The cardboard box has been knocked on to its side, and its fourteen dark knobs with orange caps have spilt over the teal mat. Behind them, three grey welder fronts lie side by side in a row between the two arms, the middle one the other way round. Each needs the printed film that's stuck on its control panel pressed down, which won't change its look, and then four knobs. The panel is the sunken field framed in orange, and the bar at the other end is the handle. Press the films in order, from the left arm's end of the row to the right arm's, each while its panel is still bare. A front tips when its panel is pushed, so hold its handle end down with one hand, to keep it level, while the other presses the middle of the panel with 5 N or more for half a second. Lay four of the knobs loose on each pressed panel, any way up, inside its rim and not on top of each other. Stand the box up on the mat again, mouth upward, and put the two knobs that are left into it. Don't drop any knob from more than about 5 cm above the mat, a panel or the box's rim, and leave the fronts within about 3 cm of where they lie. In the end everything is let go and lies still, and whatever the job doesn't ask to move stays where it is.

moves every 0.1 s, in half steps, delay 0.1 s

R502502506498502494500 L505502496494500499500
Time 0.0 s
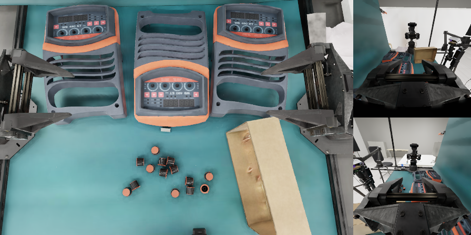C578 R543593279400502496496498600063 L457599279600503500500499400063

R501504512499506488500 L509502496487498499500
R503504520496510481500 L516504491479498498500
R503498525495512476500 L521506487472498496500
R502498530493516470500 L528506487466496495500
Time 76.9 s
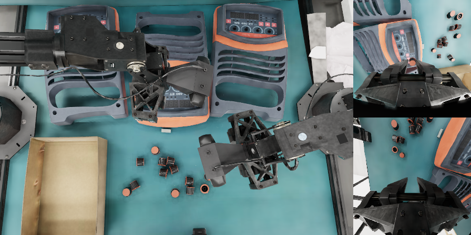C578 R538639255490599497471499596030 L495634289510599498484500401020

R447504445500474503500 L516512508
R441504437500472503500 L514516505
R461498454498480504500 L511510505
R472512468498488504505 L505504504
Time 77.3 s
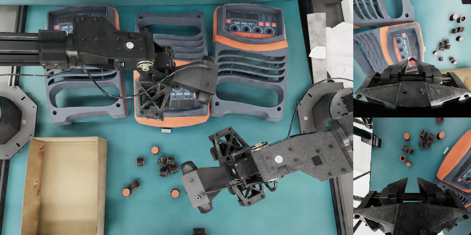C578 R531641247490599496458499591030 L497637290511599498484500401020

R477524475498492504505 L504500505
R475526473498492504500 L501500504
R478520474498492504500 L501498504
R481516477498492504500 L502498503
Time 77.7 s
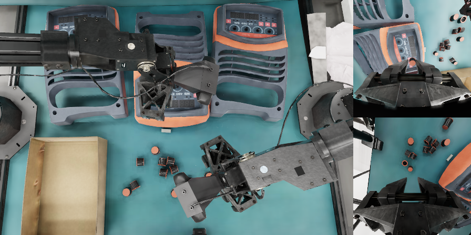C578 R528647244490599496455499589035 L497637290511599498484500401020

R485506483498494504500 L501498504
R489502488 L501498504
R490502490 L501498504
R493506490 L501498504
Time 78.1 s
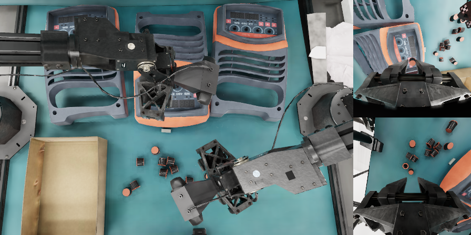C578 R527650243489599496453499588035 L497637290511599498484500401020

R495508489 L501498504
R496510491 L501498504
R500510493 L501498504
R501504494
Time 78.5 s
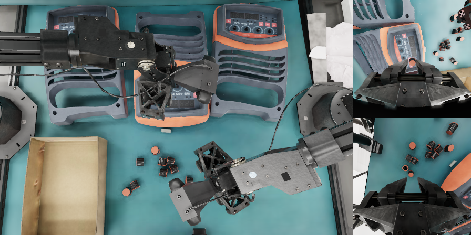C578 R526652242488599495453499588035 L497637290511599498484500401020

R501500494
R501498494
R501498494
R501498494
R501498494
R501496494
R501496494
R500496497
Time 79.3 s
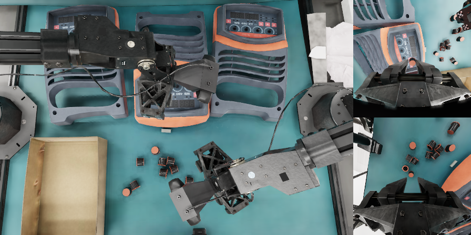C578 R526652242489599495453499588035 L497637290511599498483500401020

R500496497
R500496497
R499496498
R499496498
R499496498
R499496498
R502516499 L502512499
R502534499 L502522499
R503538500 L499526498
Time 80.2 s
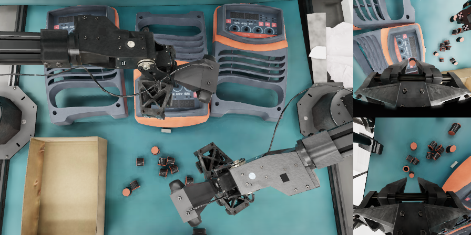C578 R526654241488599495452499588035 L498637290513599498484500401020

R506536501 L496532498
R504534502 L496534498
R504530502 L496532498
R504524502 L496528498
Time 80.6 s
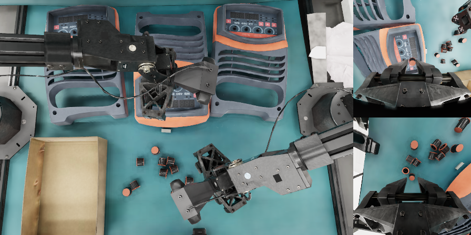C578 R526660241488599495452499588035 L498641290513599498484500401020

R504522502 L495526496
R504522502 L495526496
R503522500 L495526496
R503522500 L495526496
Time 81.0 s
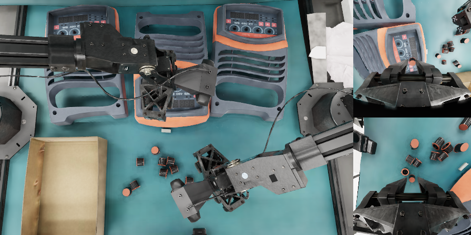C578 R526663241488599494452499588035 L498643290513599498484500401020

R503518500 L493524498
R503512500 L495518496
R502506503 L495516496
R502504503 L495516496
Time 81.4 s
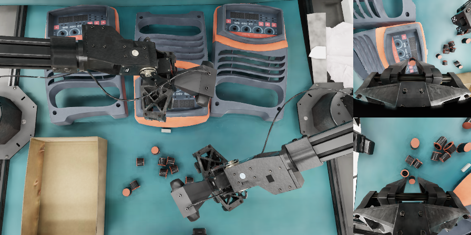C578 R526664241488599494452499588035 L498644290513599498484500401020

R504506502 L495514496
R502504503 L495512496
R502504503 L495512496
R502504503 L495512496
R502504503 L495512496
R502504503 L495512496
R504504502 L495512496
L495510496
L498506497
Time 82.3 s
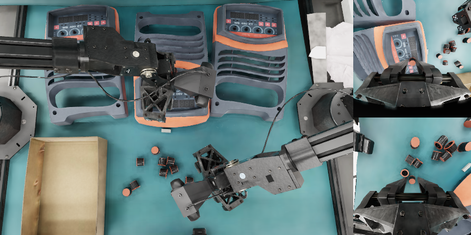C578 R526665241488599495452499588035 L497645290512599498484500401020

hold
hold
hold
R500500500500500500473 L500500500500500500514
R498500501500500500473 L500500500500500500512
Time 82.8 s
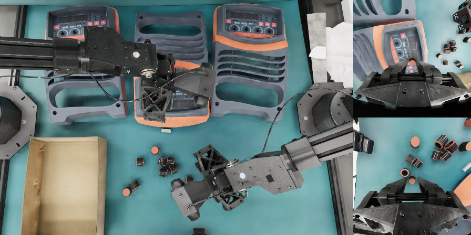C578 R526665242488599495452499588024 L497646290512599498484500401023

R500500500500500500485 L500500500500500500508
R500500500500500500489
R500500500500500500489
R500500500500500500489
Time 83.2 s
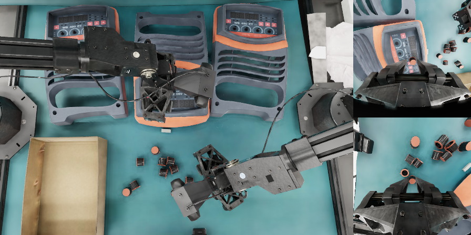C578 R526665241488599495452499588021 L497646290512599498484500401030

R498476501 L500474500
R500450500 L500450500
R496408498500504500490 L488416491500498497500
R488372494498508504490 L477390485501496494500
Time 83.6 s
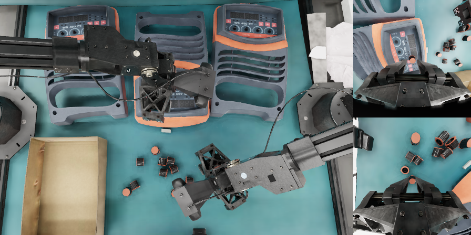C578 R528660242491600496452499588021 L495642290508600497484499401030

R489376508498512507490 L459414471502494493500
R494396522498512507490 L443452463501494494500
R494410532498512507490 L431486456
R490430527499510506490 L448494469
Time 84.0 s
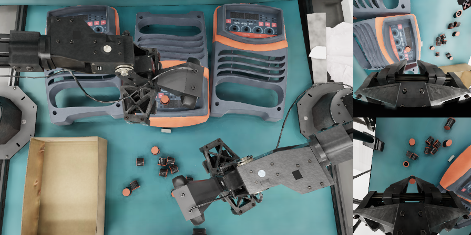C578 R529643245491599496457499590021 L486633285510599498486499401030

R494450542498510504490 L448496469500496497500
R498462561498512504490 L439498468500494497500
R501466576498512504490 L430500459
R504476559498510504490 L448500469
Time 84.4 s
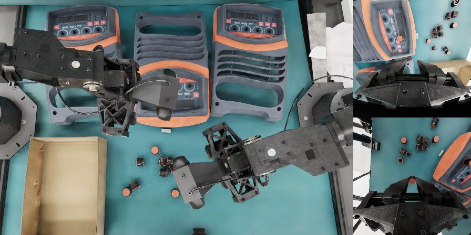C578 R529637256489599497463499593021 L474634278511599498488500401030

R505480561500508503490 L448502469500498497500
R504480566500508503490 L438504466502496499500
R504480579500512503490 L430504459502496499500
R503482562500510503490 L448502469
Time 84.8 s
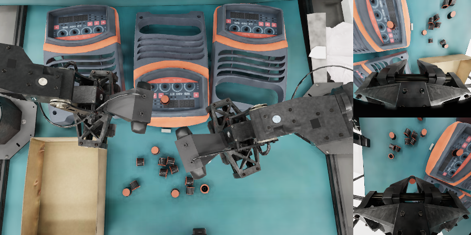C578 R529635266489599497467499594021 L465635273511599499490500400030

R488484558498510501490 L452506465500496500500
R473482562498510501490 L448512456500494500500
R460480574500512503490 L441512444500496500500
R467484554500510503490 L459508458
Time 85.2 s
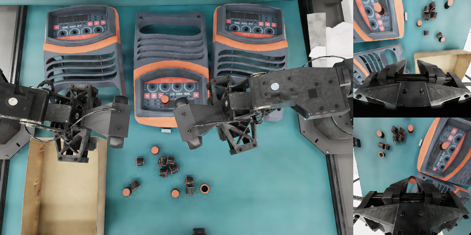C578 R527634277489599498472499596021 L455636266511599499493500400030

R455488543500508503490 L503508463500496500500
R438488538498508501490 L539510462500492500500
R424486546500510503490 L562512452500494500500
R444488536501508502490 L549506462
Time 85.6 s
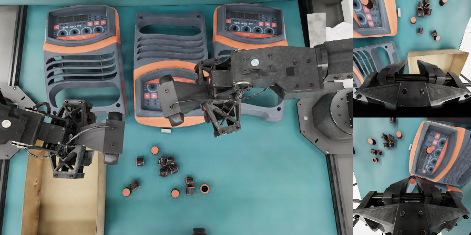C578 R519633284489599498477499597021 L458638259511599500496500400030

R448494531501508502490 L558506470502496499500
R442496530500508503490 L573506474
R436498534500510503490 L583506471
R450498529500508503490 L563502478
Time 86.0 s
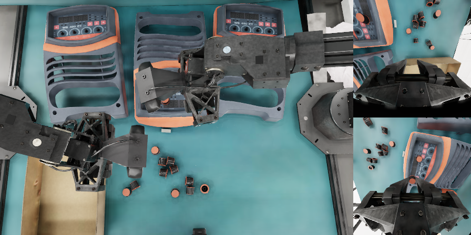C578 R510634289489599498481499598021 L469639254511599500497501400030

R469502518 L549518482500496500500
R482506509 L541530485
R486508505 L539534486
R488506507 L535528487
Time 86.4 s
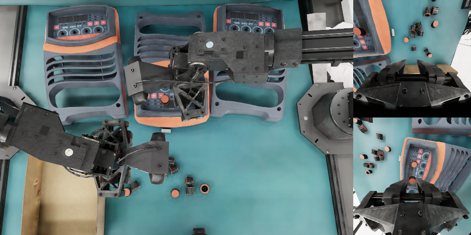C578 R507636290489599499482500598021 L475644252510600500498501400030

R490504507 L529520489
R495504506 L523512491
R496500505 L517512493
R498498504 L511512495
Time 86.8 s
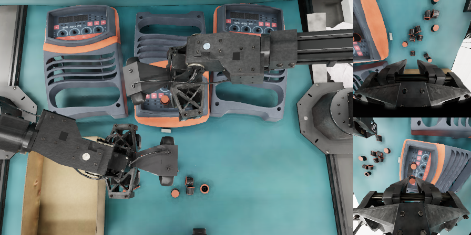C578 R506637291488599499482499598021 L478648251510600500498501400030

R498496504 L508512494
R498496504 L506514495
R498496504 L505518496
R498496504 L502518499
